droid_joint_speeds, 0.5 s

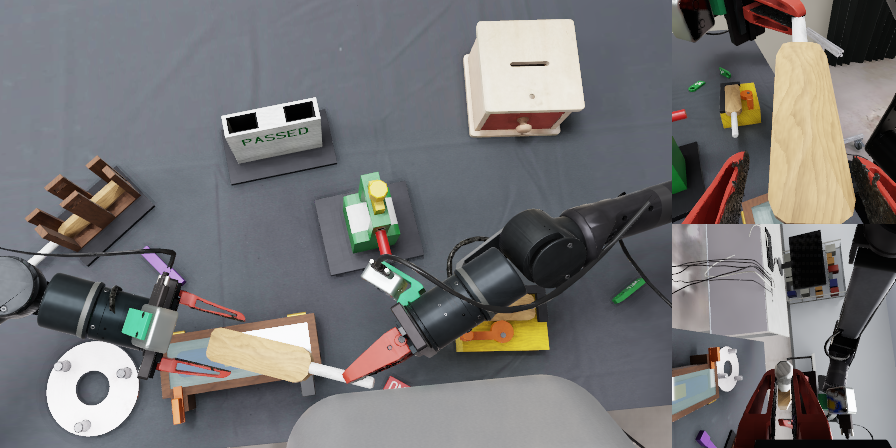R joints 23 144 -42 26 -21 56, 188 41 287, -43 89 -18, 9 24 97, 12. L joints -21 110 -54 -61 53 93, 238 186 244, -35 -90 -27, -93 36 1, 56. Camera 211 64 921, 22 -3 -98, -12 -99 0

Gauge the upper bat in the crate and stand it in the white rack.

[0.00, 0.00, 0.00, 0.00, 0.00, 0.00, 1.00, -0.07, -0.07, -0.15, -0.10, 0.21, 0.08, 0.43]
